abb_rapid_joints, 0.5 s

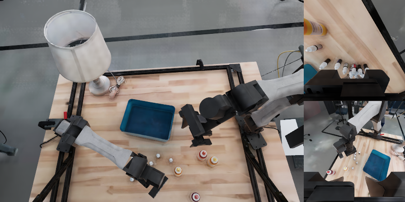R joints 0 76 86 -50 0 -1, -109 -132 296, -25 71 -66, 94 33 1, 72. L joints -14 135 117 -71 1 12, -188 84 64, -2 -1 -100, -77 64 0, 24. Camera -315 -61 1001, 45 8 -89, 0 -100 -9
T_ROB_R: MoveAbsJ [0.0,76.5,85.9,-50.5,-0.4,-1.0], vmax, fine, tool0;
T_ROB_R: g_MoveTo 72.2;
T_ROB_L: MoveAbsJ [-14.2,134.5,116.7,-71.1,0.6,11.9], vmax, fine, tool0;
T_ROB_L: g_MoveTo 24.0;

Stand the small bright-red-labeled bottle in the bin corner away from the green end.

T_ROB_L: MoveAbsJ [-14.2,134.8,112.8,-66.0,0.8,11.9], vmax, fine, tool0;
T_ROB_L: g_MoveTo 24.5;
